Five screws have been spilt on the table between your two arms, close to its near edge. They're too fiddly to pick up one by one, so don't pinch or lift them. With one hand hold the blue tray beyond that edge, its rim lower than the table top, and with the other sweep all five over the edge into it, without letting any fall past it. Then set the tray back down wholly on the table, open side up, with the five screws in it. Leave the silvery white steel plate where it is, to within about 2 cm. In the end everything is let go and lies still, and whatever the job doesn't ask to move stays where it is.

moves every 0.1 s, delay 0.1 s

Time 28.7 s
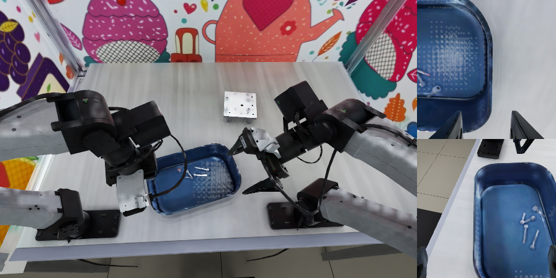C558 R521614299421557476471501596097 L466627299508600503405509469039

hold
hold
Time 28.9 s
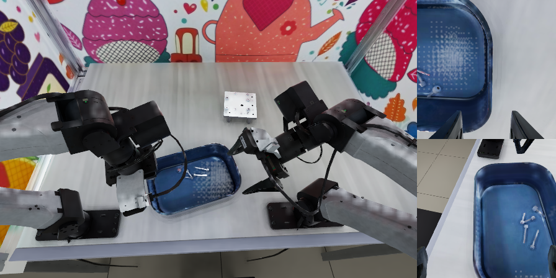C558 R521614299421557476471501596097 L466627299508600503405509469039

hold
hold
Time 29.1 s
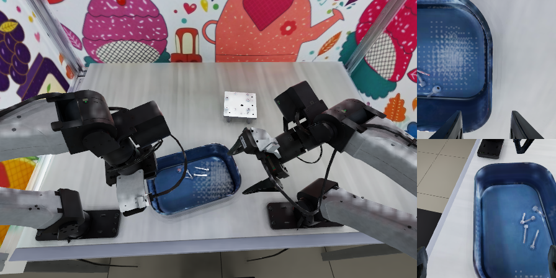C558 R521614299421557476471501596097 L466627299508600503405509469039

done
